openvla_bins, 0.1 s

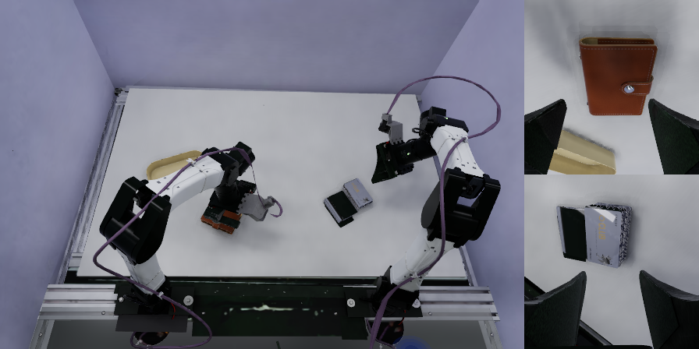R 349 4 997, -55 26 80, 78 -20 60, 54. L -110 99 986, 12 56 82, -38 79 -48, 86. Camera 957, 4 -51 -86

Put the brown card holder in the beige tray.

128 128 128 128 128 128 160 128 128 128 128 128 128 255
